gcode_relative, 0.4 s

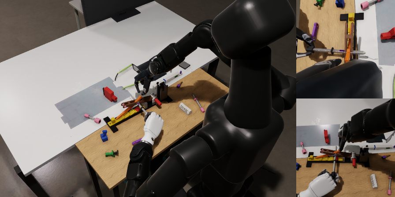R 482 57 109, -17 46 -87, 98 4 -17, 17, tips -31 88 169, -32 131 176, -33 99 117, -52 101 114, -69 103 109. L 365 84 66, 86 -31 -41, -8 -87 48, 15, tips -7 92 172, -7 131 183, 6 98 122, 25 101 123, 44 103 122. Camera -267 552 1054, 55 -39 -74, -58 -81 0

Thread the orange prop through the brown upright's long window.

T1 G91 G1 X0.0 Y0.0 Z0.0 A0.0 B0.0 C0.0 S23.3
T2 G91 G1 X15.2 Y-0.3 Z0.9 A0.0 B0.0 C0.0 S0.0
